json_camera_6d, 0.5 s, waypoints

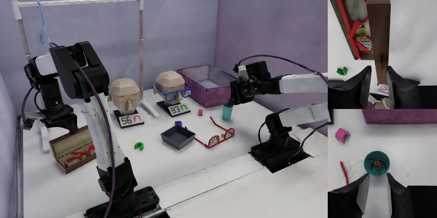R 315 -37 1089, -36 6 93, 91 -20 36, 24. L -340 69 878, 2 88 47, -71 -32 63, 25. Camera 610, 1 -87 -49
{"right": {"position": [0.315, -0.037, 1.089], "rotation": [-0.204, -0.979, -0.018, 0.911, -0.197, 0.362], "gripper": 0.024}, "left": {"position": [-0.340, 0.069, 0.878], "rotation": [-0.706, 0.346, -0.618, -0.708, -0.324, 0.627], "gripper": 0.025}}

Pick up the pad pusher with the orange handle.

{"right": {"position": [0.305, -0.044, 1.106], "rotation": [-0.171, -0.984, -0.043, 0.918, -0.175, 0.355], "gripper": 0.024}, "left": {"position": [-0.340, 0.070, 0.878], "rotation": [-0.704, 0.346, -0.621, -0.710, -0.326, 0.624], "gripper": 0.026}}
